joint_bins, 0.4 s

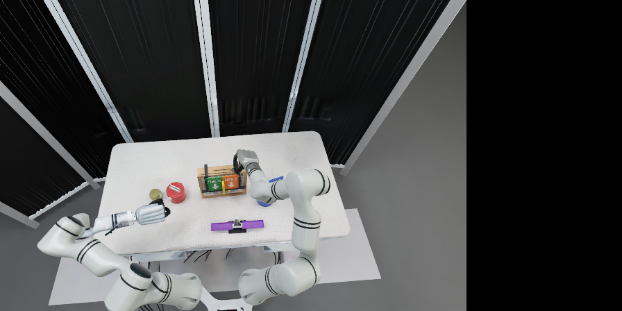R joints 108 -51 -8 -114 21 44 -18, 464 -74 247, -4 68 -73, 100 3 -3, 0, tips -12 101 99, -31 107 128, -29 87 77, -41 86 60, -60 81 54. L joints -41 -62 12 -68 133 88 40, 345 249 164, 52 -10 -85, -20 -98 -1, 12, tips 14 97 105, 40 109 135, 36 84 80, 49 85 63, 64 81 53. Camera -121 -46 1233, 55 -2 -83, -6 -100 -1

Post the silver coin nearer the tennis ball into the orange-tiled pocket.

146 116 122 141 148 128 115 0 128 128 128 128 128 128 128 128 128 128 128 128 128 128 128 128 128 128 128 128 128 128 40 128 128 128 128 128 128 128 128 128 128 128 128 128 128 128
